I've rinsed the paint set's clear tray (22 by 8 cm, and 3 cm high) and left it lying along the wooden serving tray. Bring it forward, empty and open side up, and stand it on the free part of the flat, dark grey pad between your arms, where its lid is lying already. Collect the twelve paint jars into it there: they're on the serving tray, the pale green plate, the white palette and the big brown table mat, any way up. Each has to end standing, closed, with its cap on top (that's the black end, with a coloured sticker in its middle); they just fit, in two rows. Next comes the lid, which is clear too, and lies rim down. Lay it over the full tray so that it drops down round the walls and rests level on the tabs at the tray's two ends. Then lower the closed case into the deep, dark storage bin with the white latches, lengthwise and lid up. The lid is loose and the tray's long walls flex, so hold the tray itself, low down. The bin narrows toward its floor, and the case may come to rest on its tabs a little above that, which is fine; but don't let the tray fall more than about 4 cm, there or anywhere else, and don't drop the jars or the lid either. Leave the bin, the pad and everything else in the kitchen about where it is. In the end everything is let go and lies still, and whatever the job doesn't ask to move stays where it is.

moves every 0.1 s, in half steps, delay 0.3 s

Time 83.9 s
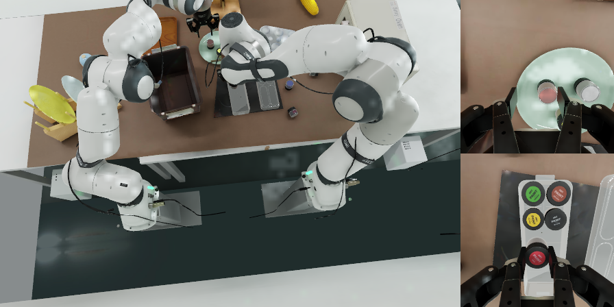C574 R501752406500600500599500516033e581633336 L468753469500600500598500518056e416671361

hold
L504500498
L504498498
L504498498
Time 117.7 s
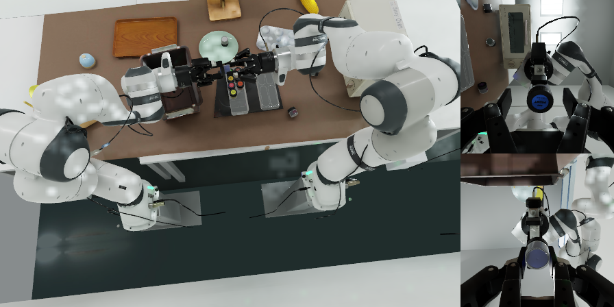C574 R494707393402500481519499402033e597629325 L493708395598500519501400500070e397630296

R508498505
R506498501
R504498498
R502498496
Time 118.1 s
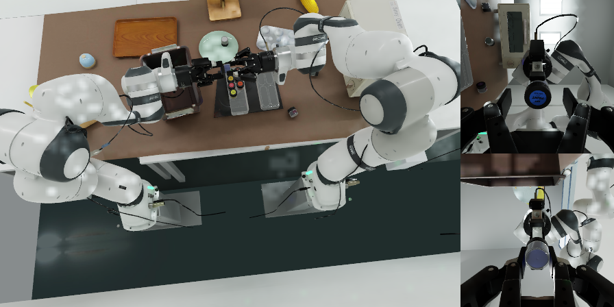C574 R494708394402500481519500402033e597629325 L493708394598500519500400500070e397630296

R502498496
R502498496
R502498496
R502498496
R502498496
R502498496
R502498496
R502498496
R502500496
R502500496
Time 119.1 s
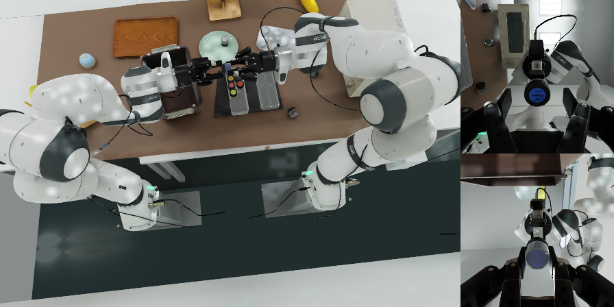C574 R495707395402500482518500402033e597629325 L493708395598500519500400500070e397630296

R502500496
R500500496
hold
L500502496500500502460
L500500498500500502460
L500500498500500502460
L500502500500500502460
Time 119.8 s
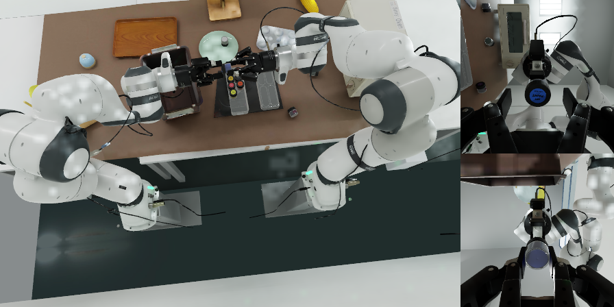C574 R495707394402500481519500402033e597629325 L493708394598500519500400500069e397630296

L500504500500500502462
L500502500500500500466
L500502500500500500466
L500502500500500500466
